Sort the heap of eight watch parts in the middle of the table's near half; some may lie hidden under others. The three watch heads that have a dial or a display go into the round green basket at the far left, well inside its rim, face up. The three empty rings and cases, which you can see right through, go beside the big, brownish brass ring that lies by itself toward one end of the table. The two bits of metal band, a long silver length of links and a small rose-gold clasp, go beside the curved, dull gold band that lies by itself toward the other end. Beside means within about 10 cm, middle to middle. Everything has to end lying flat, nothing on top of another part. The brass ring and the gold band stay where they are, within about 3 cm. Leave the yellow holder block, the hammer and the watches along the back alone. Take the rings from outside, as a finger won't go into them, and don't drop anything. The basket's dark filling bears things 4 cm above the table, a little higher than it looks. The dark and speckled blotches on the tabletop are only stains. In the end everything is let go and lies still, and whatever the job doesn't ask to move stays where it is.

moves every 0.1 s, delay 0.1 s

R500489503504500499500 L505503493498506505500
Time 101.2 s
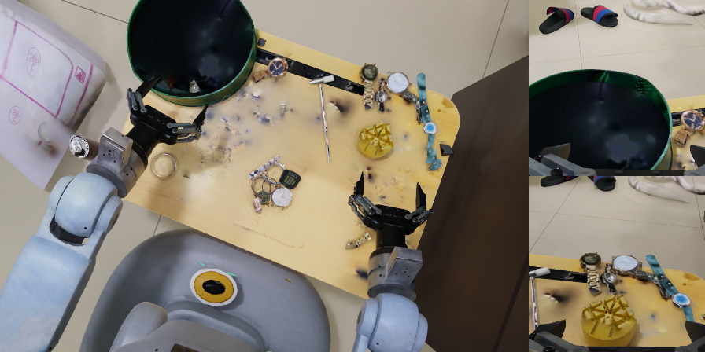C587 R561733262515559579598500482104e524679115 L464729302540557572587502450103e396680166

R501478506507500499500 L510505487496513510500
R502469507509500498500e516493489 L513502487496514510500e466496530
R502464509511500498500e521491488 L513501489497512509500e469495531
R499470507509499498500 L511502491498510507500
R499471507510499498500 L510501492498510506500
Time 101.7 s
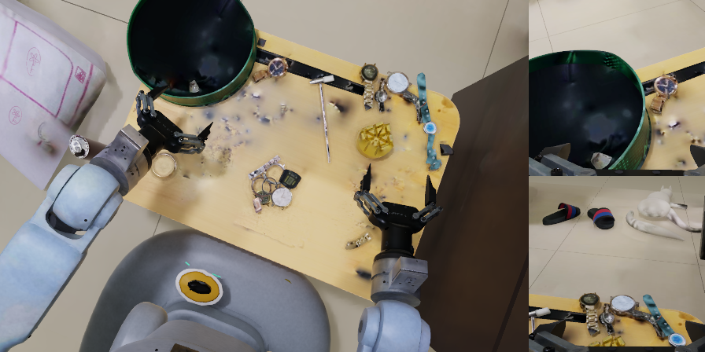C587 R562720265517547587598499481104e529677112 L468732296542569559575511435103e384677179

R501466508511500498500 L510503490497511507500
R502465508511500498500e514495494 L509503490497511510500e437451603
R501463509512500498500e517495495 L509503489498512510500e464456589
R499466508511499497500 L511503489498513509500
R499466508511500498500 L511503490498512508500
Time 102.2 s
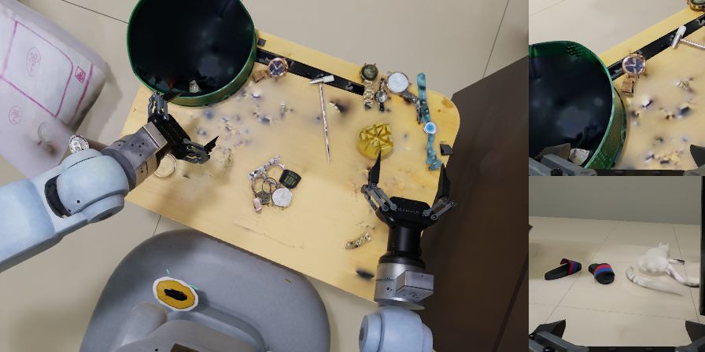C587 R563703270518527594598499482104e532675109 L472734290542578547561515422103e361660215

R501465509511500498500 L510502491498511508500
R501463509511500498500e510500502 L509503489497512509500e507462567
R502467508510500498500e513500502 L508502493498511508500e511466558
R499469508509499498500 L509503493498512509500
R500468508510500498500 L511505489497515511500
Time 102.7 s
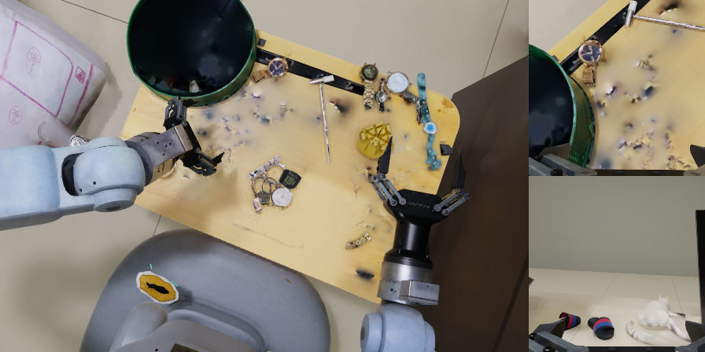C587 R564687273519510598598499481104e535675110 L477736285539585535544517412103e362645242

R500472507509500498500 L511504491497516512500e541453567
R500479506507500499500 L511503492498516512500e550452562
R500489503504500500500e509500502 L511503493498516512500
R499498501e511498499 L510504491497516512500
R499502500 L510505491497516512500e566457538
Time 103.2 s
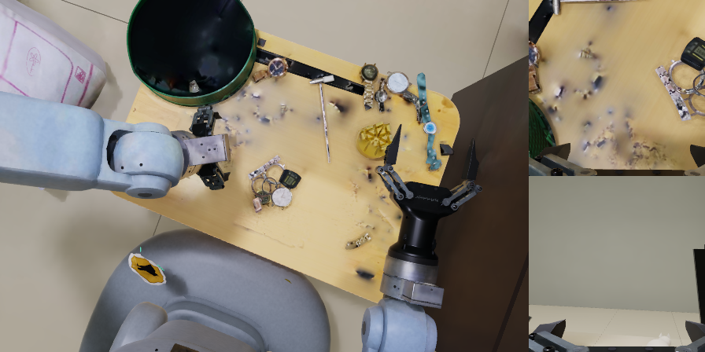C587 R564675276519497598598500481104e536677112 L483740275527595516512513402103e386623273

L510505491497516513500e571457532
L509504494498514512500
L507504496498511509500
L505504496498509507500
L503502499499505504500e534481504
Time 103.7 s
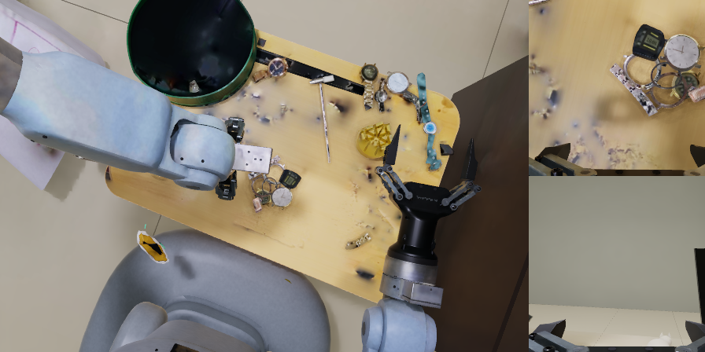C587 R564676276518497598598499481104e537676112 L489743269511599505486506401103e415608286

L503502499500504504500e532481502
L501502499500506505500
L504502496499506504500
Re506499499 L504502497499505504500e533485498
Re506498499 L504502496498505504500e539481496
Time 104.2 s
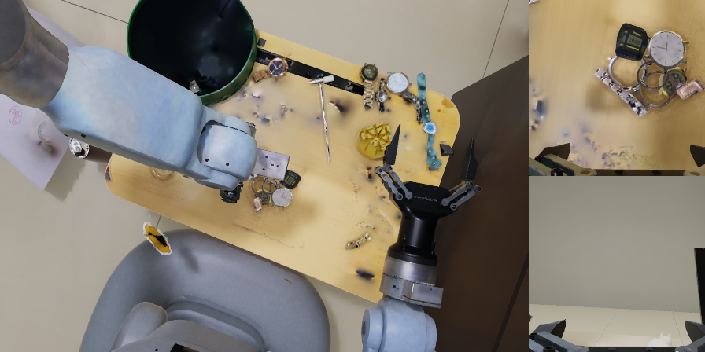C587 R564676276518497598598500482104e538676112 L490744267504600502477503403103e429602287

L502501501500505504500
L500501503
Le508495498
Le505495499
hold
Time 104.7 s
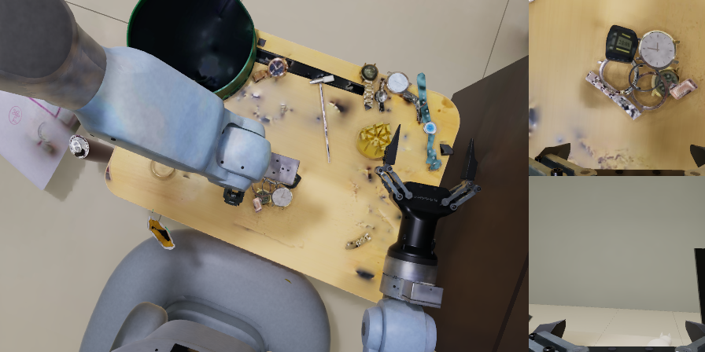C587 R564676276518497598598500482104e539676112 L491744265500600500472500404103e440597285

hold
hold
L510507494499506500460
L518512488499511500460
L513510490500507500460
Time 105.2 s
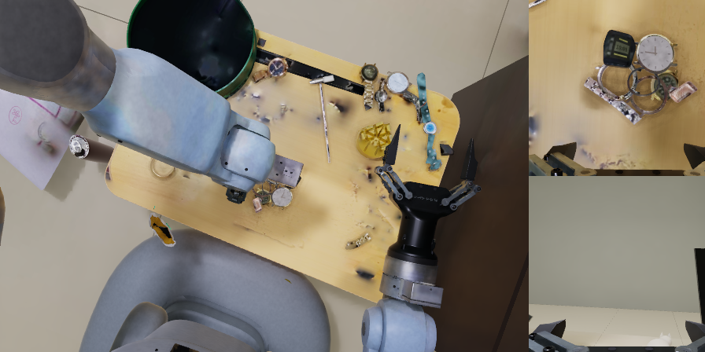C587 R564676276518497598598500482104e539676112 L494746264499600500466500406085e444597285

L510508492500506500467e521501495
L512509492500507500479e523501494
L511508493500507500490
L508507494500505500500
L504505495500503500500
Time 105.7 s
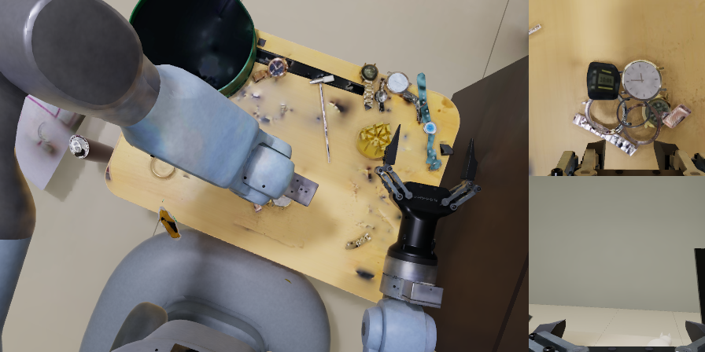C587 R564676276518497598598500482104e539676112 L500750260500600500456500410043e453599282

L504504496500503500500
L505504496500503500500
L505504495500503500500
L505505495499503500500
L505505495499504500500
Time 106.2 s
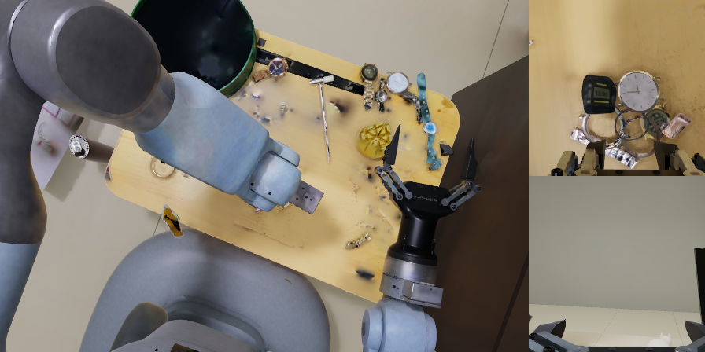C587 R564676276518497598598500482104e539676112 L502752258500600500450500413043e457601281

L504504497e499508501
L501502497e496507502
L501501497
hold
hold
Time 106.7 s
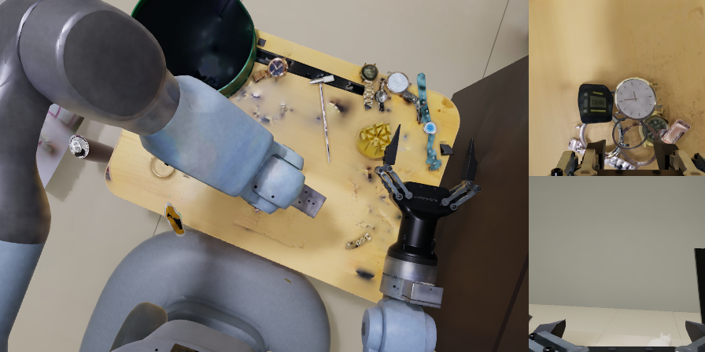C587 R564676276518497598598500482104e539676112 L504753257500600500448500415043e458603281

hold
L501502499499508501494
L501504500498516502494
L501505503498518502500
L500506504498518503500e499510501
L500507501498518503500e497514502
L502507498497517502500
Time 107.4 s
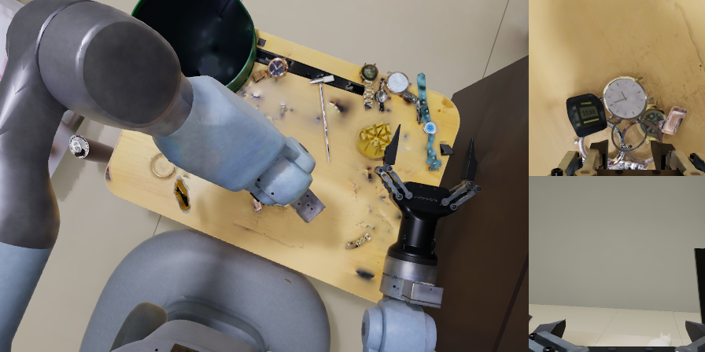C587 R564676276518497598598500482104e539676112 L504755257495600497425494434038e461605280

L501507499498510501500
L500507500500503500500e492514503
L498508498500502500500e488517504
L500507496
L501504498
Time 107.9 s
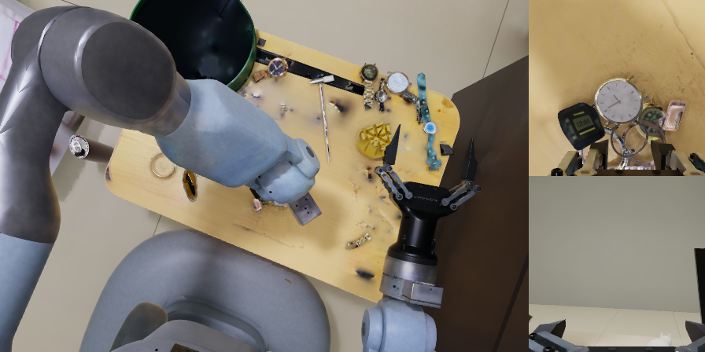C587 R564676276518497598598500482104e539676112 L504759257493600496417492445038e459610281

hold
hold
hold
hold
L500500499499501501480
L500500499499501501480
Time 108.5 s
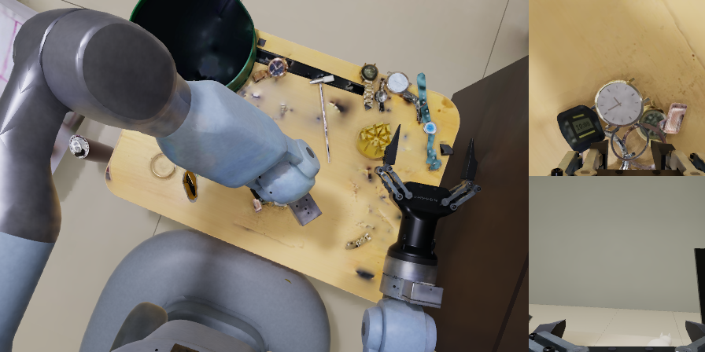C587 R564676276518497598598500482104e539676112 L504759257493600496417492445035e458611281

L501500501500500500486
L500500500500500500488
L500500500500500500488
L500500500500500500488
L500494500
L500489500
L500483501e486494505
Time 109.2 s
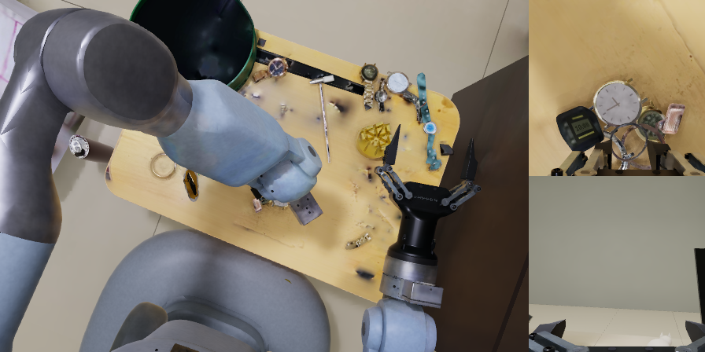C587 R564676276518497598598500482104e539676112 L504759257492600495417491446031e459611280

L500479501e483493506
L502487498
L502495498
hold
hold
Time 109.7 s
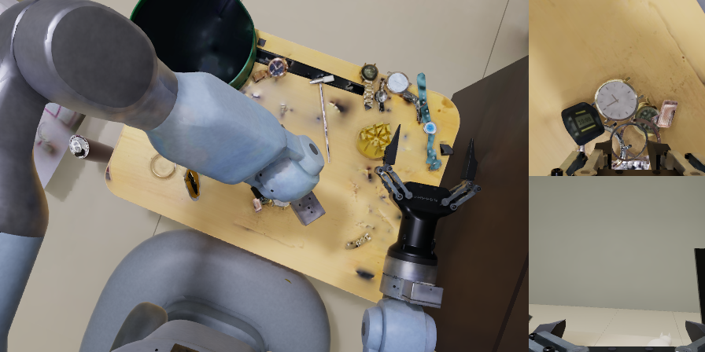C587 R564676276518497598598500482104e539676112 L504753257492600495417491445031e455609282

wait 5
L486499498500494498490
L471499496500488497490
L461499492499485497490
L463499488498485497490
L476500490498490498490
L477500491499490498490
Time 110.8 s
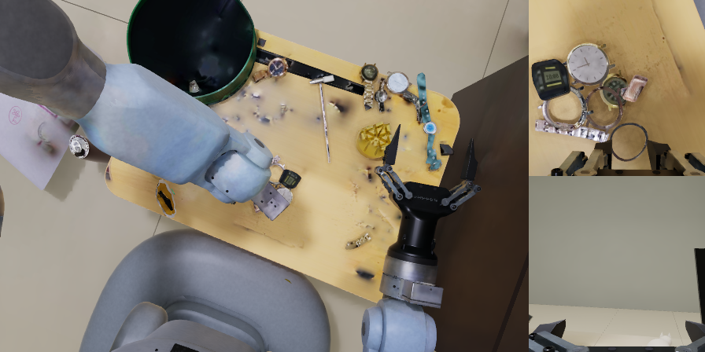C587 R564676276518497598598500482104e539676112 L491752257498600495429495429031e436610286

L471499492499486496490e469494501
L474501491498490498490e485488501
L473501495500490499490
L469501496500486497490
L472502492499490498490e479495498
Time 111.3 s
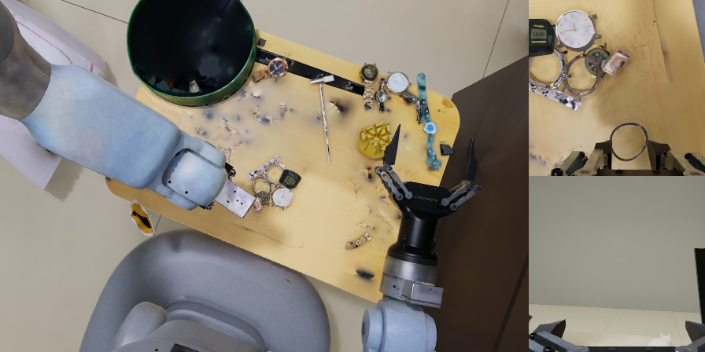C587 R564676276518497598598500482104e539676112 L478751255506600495447499415031e421609286

L474503491498489498490e485492498
L469502496500486497490
L472503495500490499490
L475505490498490498490e484497496
L475506494499488497490e483497496
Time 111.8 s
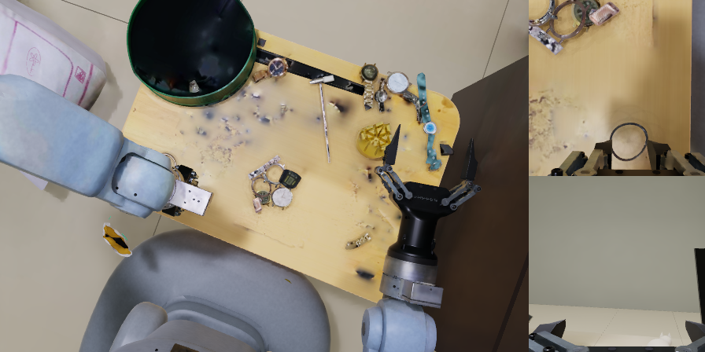C587 R564676276518497598598500482104e539676112 L465753252512599496466500406031e406608284

L470507496499489500490
L482509495499491499490
L488513496500492498490
L489513496499493499490e497508499
L490511498499494500490e501505500
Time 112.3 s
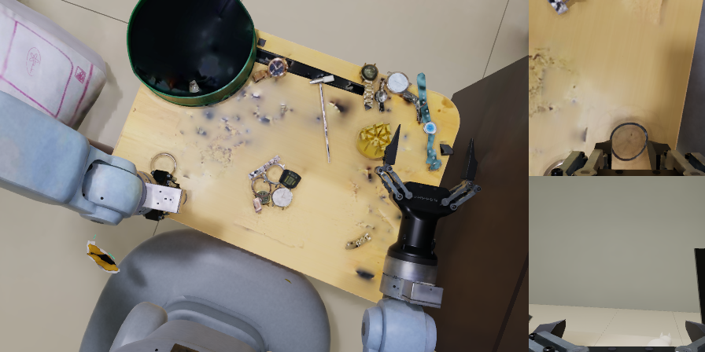C587 R564676276518497598598500482104e539676112 L456757250516599497483500401031e398610282

L492509500500496500490
L495508499
L496509499
L498509500
L499509500
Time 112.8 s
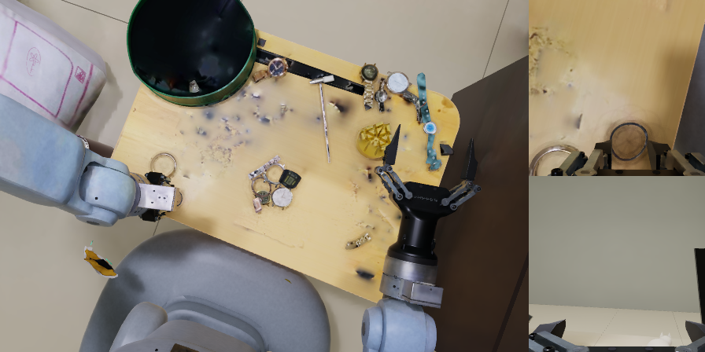C587 R564676276518497598598500482104e539676112 L453760250517599498488500401031e398612281

L501507501
L501504501
hold
hold
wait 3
L500500500500500500514
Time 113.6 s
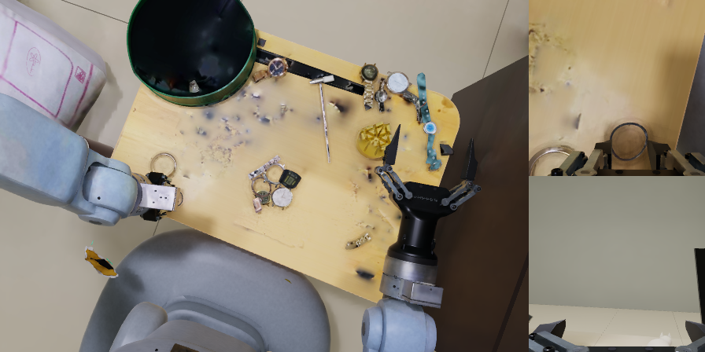C587 R564676276518497598598500482104e539676112 L453763250517599498488500401031e399614282

L500500500500500500511
L500500500500500500508
hold
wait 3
L498493500
L497486500
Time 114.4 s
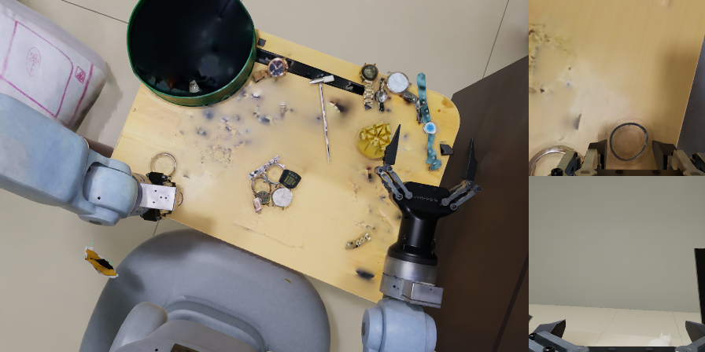C587 R564676276518497598598500482104e539676112 L453762250517599498488500401041e399613282

L495479500
L495475499
L497484499
L498494499
L497499498
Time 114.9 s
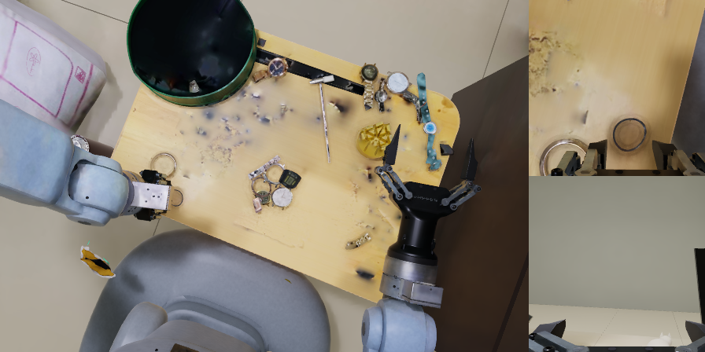C587 R564676276518497598598500482104e539676112 L452754251517599498488500401041e395607281

L498500498
L499500499
L499500499
L499499499
L498500499
L498500499
L499500499
L499500499
L499499499
L498500499
L513499501501493502508
L527498503502486503508
L539497502502485502506
L539498501502485503500e533518509
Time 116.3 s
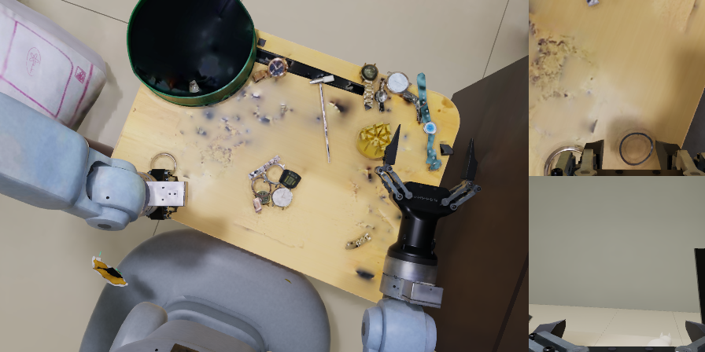C587 R564676276518497598598500482104e539676112 L458754252513599502502502400047e398611282

L526498501502491502500e530507508
L525498503502492502500
L529499505502486504500
L526498504502491501500
L526499503502491501500e527506503
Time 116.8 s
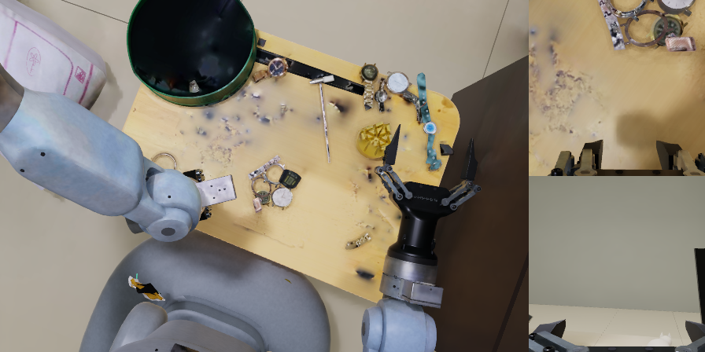C587 R564676276518497598598500482104e539676112 L473753253506599508524506403048e413618284

L529500504502485504500e537509503
L527499505502492501500
L525500505502491501500
L528500505502485504500
L527499504502491501500
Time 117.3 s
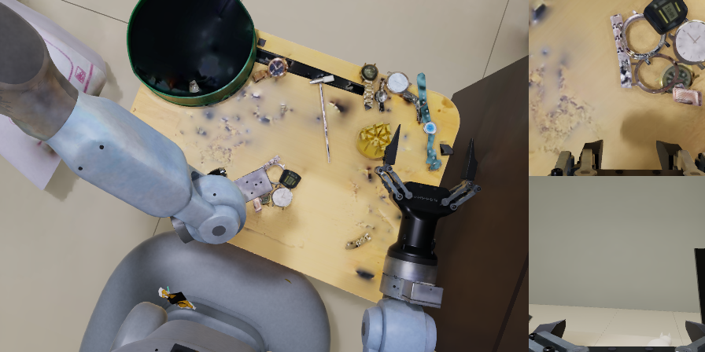C587 R564676276518497598598500482104e539676112 L482753255499599511541511410048e424622285

L526500505502491501500
L529501505502485504500
L527500504502490502500
L525501506502490502500e514521492
L526502505502486503500e518525489
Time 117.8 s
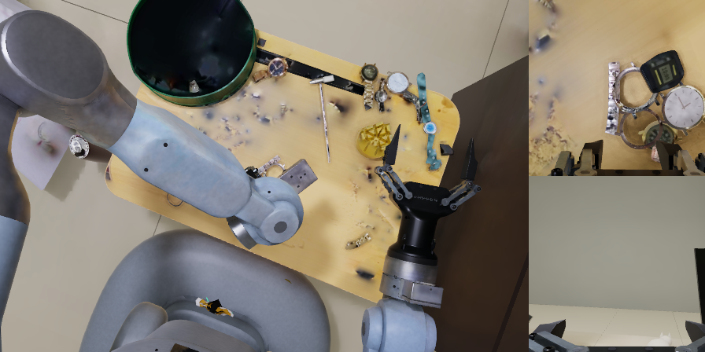C587 R564676276518497598598500482104e539676112 L497752257491599514560517422048e439628283

L525501501501490501500
L520501503501492501500
L519501504502491502500
L521501504502492502500
L516501503501493502500e510515491
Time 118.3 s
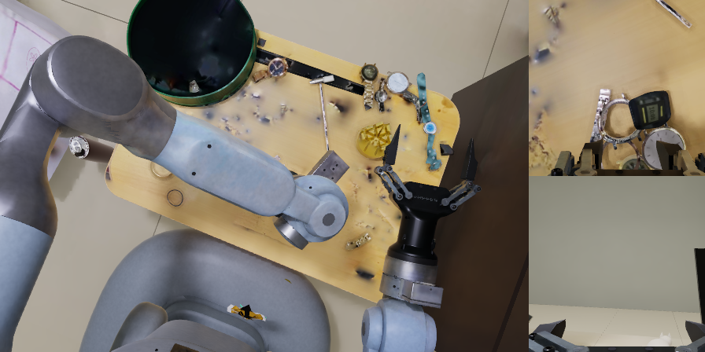C587 R564676276518497598598500482104e539676112 L508753258484598515572522434048e448636279

L509500503501496501500e501513494
L507501500500497500500
L508501501500497500500
L508500501500496501500
L507500501500496501500
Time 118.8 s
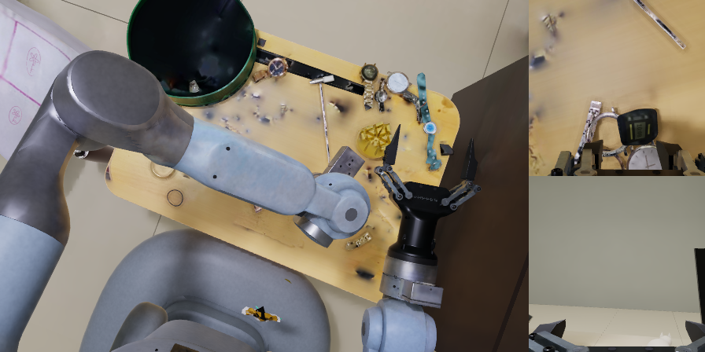C587 R564676276518497598598500482104e539676112 L513753259481597515577524440048e452640276

L508500502501496500500
L507501502501496501500
L505501500e502508495
L503500501e498507497
hold
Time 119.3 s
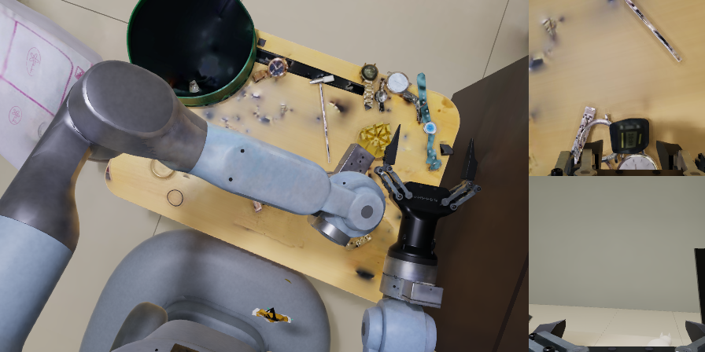C587 R564676276518497598598500482104e539676112 L516753259479597515579526445048e455642273

hold
hold
hold
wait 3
L498506501
L497511502
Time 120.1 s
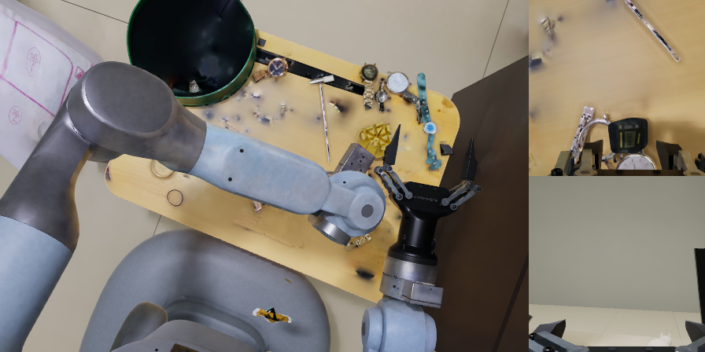C587 R564676276518497598598500482104e539676112 L516753259479597514580525445048e455643273

L496513501
L497511501
L498507500
L498506500
L499507500
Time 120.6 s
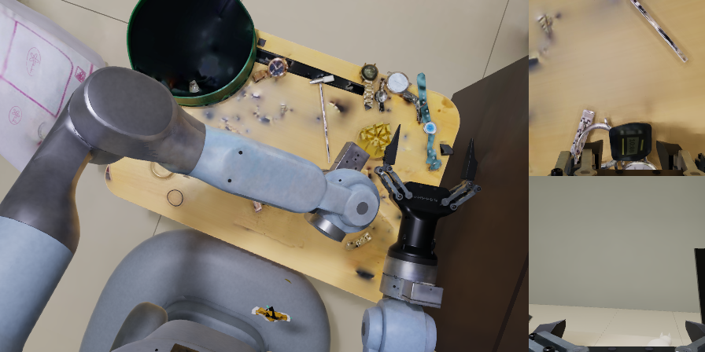C587 R564676276518497598598500482104e539676112 L515758260479597514580526445048e454645272

L498508500
L498508500e496508497
L499505499e497506498
L500502498
hold
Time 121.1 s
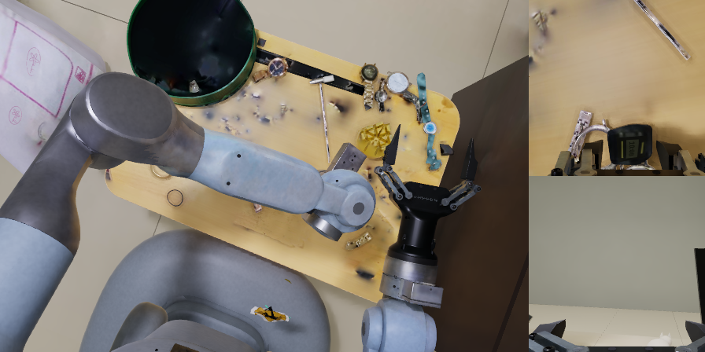C587 R564676276518497598598500482104e539676112 L514761260479597514579526445048e453647271

hold
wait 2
L500500500500500499477
L500500500500500499477
L500500500500500500483
L500500500500500500486
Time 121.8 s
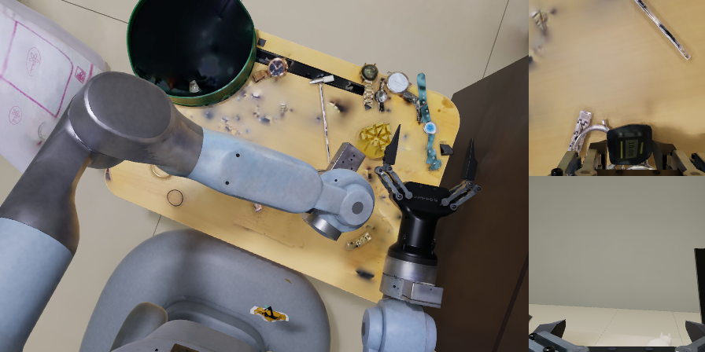C587 R564676276518497598598500482104e539676112 L514761260479597514580525445040e453647271

L500500500500500500486
L500500500500501500486
L500493500
L500486500
L501479501
L501475501
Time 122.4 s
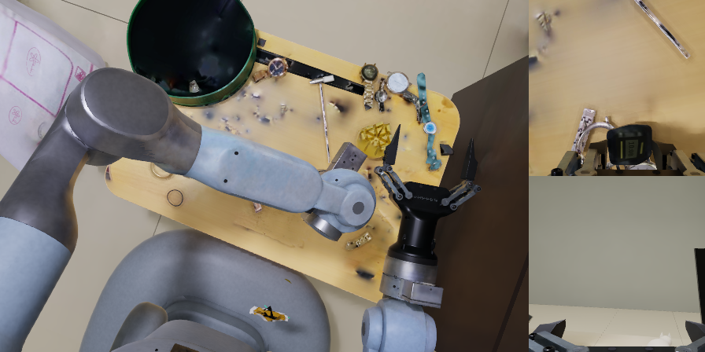C587 R564676276518497598598500482104e539676112 L514758260479597514579525444040e453646272

L502484501
L502494500
hold
hold
L490495511500502499490
L481491522499505498490
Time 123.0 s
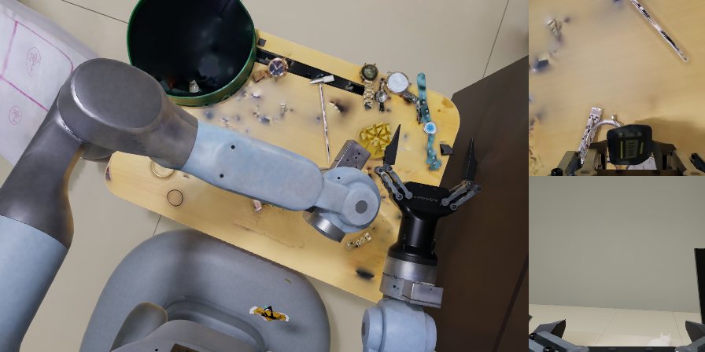C587 R564676276518497598598500482104e539676112 L514752261480597514579525444040e451642275

L484492522499504499490
L484492519499505499490
L482491521499507498490
L476490529499507498490
L485493518499505498490e483478510
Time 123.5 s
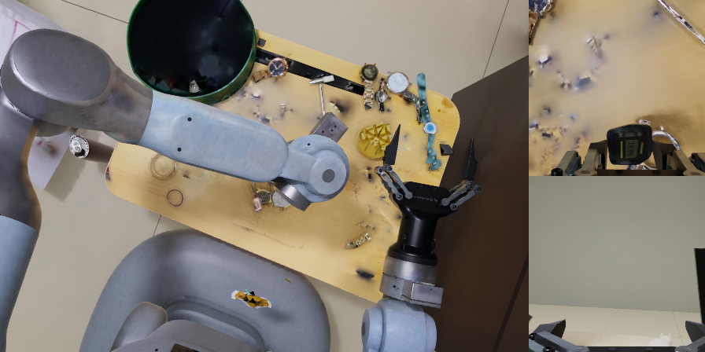C587 R564676276518497598598500482104e539676112 L505748273484598514574521436040e438636280

L484493518499505498490e485476509
L481491523499507498490
L475489530499507499490
L484493518499505499490
L484493518499504499490e487477505
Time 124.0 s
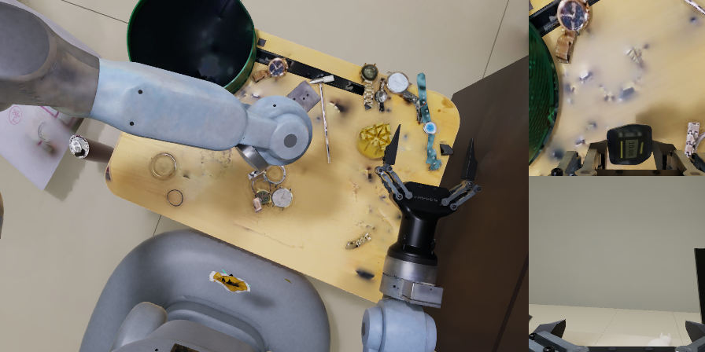C587 R564676276518497598598500482104e539676112 L496744284489599513567517428040e426625284

L480493521498507498490e484471505
L475489532500507498490
L482493520500504499490
L483496518499504499490e491479501
L480497522498507498490e494469502
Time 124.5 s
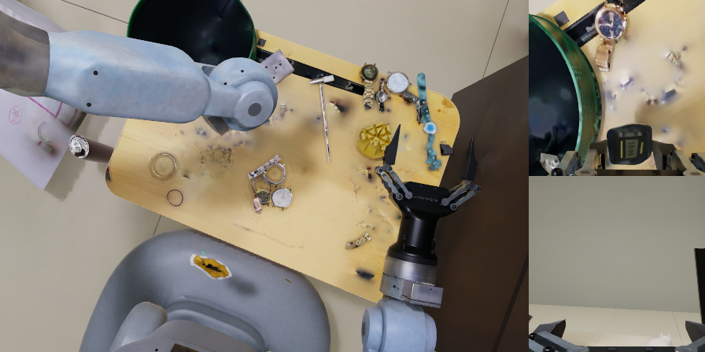C587 R564676276518497598598500482104e539676112 L487741294494599511560512421040e417615285

L472495533500507499490
L479497523500504500490
L480499521499504500490e501478500
L479500525499506499490e500477499
L473499534500506499490
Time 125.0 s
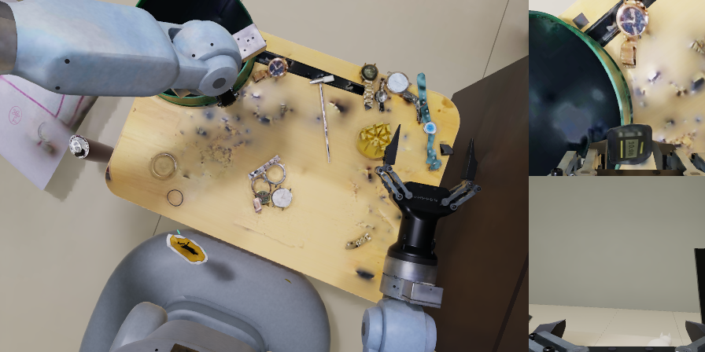C587 R564676276518497598598500482104e539676112 L478740305499600508550508414040e415603286

L481500523500504499490
L479501522499504499490e501487499
L479501524498506498490e505484499
L472499535500506500490
L481500524500504500490
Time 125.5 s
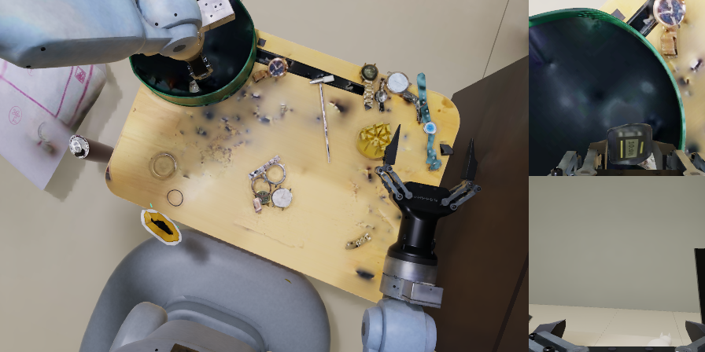C587 R564676276518497598598500482104e539676112 L468740318503600506541504409040e413597285

L482503522500504499490
L479506524499506498490e511495501
L475508526499505499490e514496502
L482504520500504501490
L490509512500503500490
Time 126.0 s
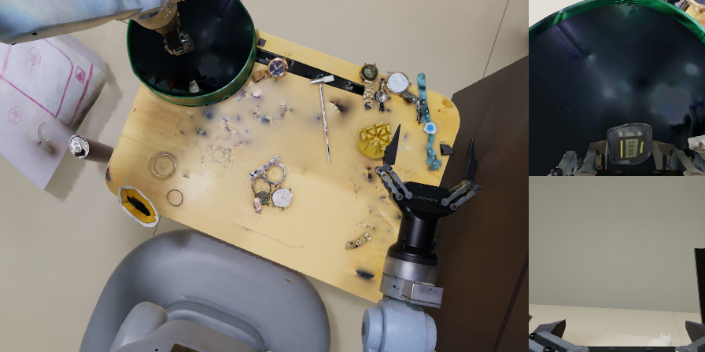C587 R564676276518497598598500482104e539676112 L459742329506600504532501405040e416595285

L494515506500503499490
L493516503499503500490e511509502
L495513503e512507502
L495509504500502500490
L496509502
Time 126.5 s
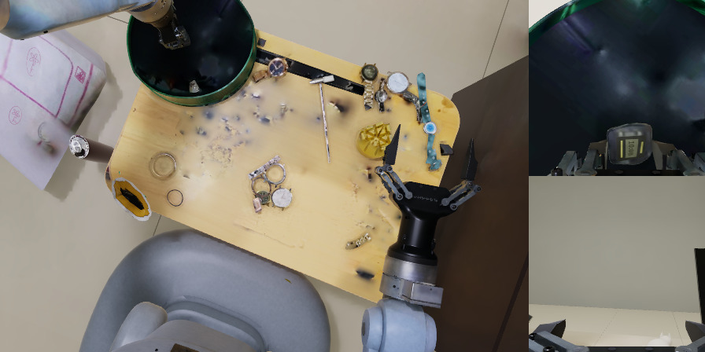C587 R564676276518497598598500482104e539676112 L457747332508600503527501404040e419599286

L497509500
L498508499
L500508499
L501507500
L501504500
